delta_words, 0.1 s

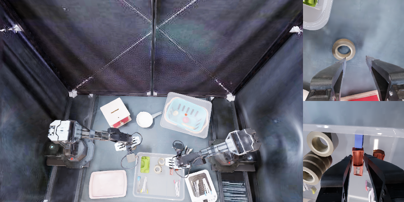R 139 1224 144, -21 98 1, 98 21 -6, 18. L -134 1208 265, -1 100 1, -95 -1 -33, 35. Camera 1250, 1 90 44, 100 -1 0

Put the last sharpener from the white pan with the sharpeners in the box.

R right 1 down 4 away 3 cw 1 tipright 1 open 15 L right 1 down 20 near 3 tipaway 0 open 1
